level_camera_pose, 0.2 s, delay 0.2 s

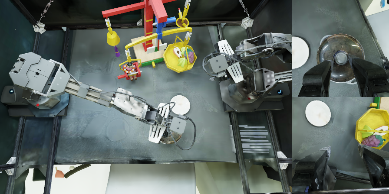R 245 610 291, -42 91 4, -37 -21 90, 52. L 95 725 79, 53 83 -19, -31 -1 -95, 25. Camera 828, 0 96 29, 100 0 0
R561652323458591504463479590052 L524681270553583481469499405025

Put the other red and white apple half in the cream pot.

R561652323458591504463479590051 L522680270552584482469498405000
